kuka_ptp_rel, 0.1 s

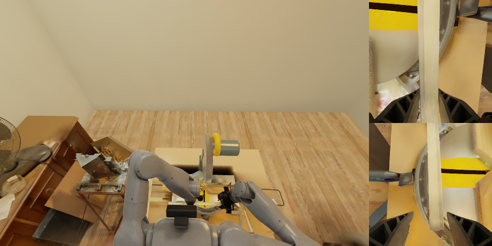R joints 20 14 -34 -137 19 31 67, 207 -208 177, 0 41 -91, 100 -3 -2, 35. L joints -39 -94 42 -122 -125 36 6, 212 -27 142, 0 0 -100, -100 -1 0, 18. Camera -80 -26 1239, 66 4 -75, 3 -100 -2

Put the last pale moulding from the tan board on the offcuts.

R: PTP_REL {A1 0.35, A2 4.20, A3 4.64, A4 -0.10, A5 -1.03, A6 0.96, A7 5.22}
R: GRIP(35.6)
L: GRIP(0.0)
